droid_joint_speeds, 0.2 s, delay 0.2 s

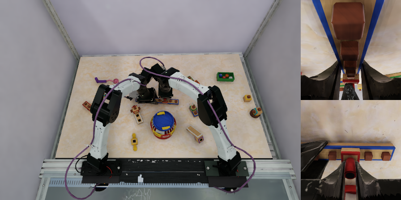R joints 39 130 111 -58 14 41, 377 -22 51, 30 -4 -95, -7 -100 2, 17. L joints -28 126 92 -46 10 -112, 383 35 13, 6 -25 -97, 99 -9 8, 31. Camera -157 25 959, 50 4 -87, 1 -100 -4

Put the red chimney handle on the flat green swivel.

[-0.02, -0.11, 0.12, -0.01, -0.04, -0.03, 0.97, 0.00, 0.14, 0.03, -0.13, -0.13, 0.02, 0.82]
